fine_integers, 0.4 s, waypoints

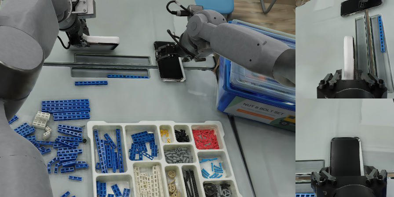R 761 -188 9, 42 1 -91, 0 -100 -1, 88. L 786 79 59, 39 -42 -82, -91 -3 -42, 33. Camera 9 196 864, 55 -27 -79, -15 -96 22
76062,-18801,923,-30615,-34,-6690,8772,78556,7936,5919,-20439,21883,-9397,3300

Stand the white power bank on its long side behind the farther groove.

76134,-18726,951,-30649,-132,-6737,4758,78511,7837,5848,-20444,21906,-9402,4770
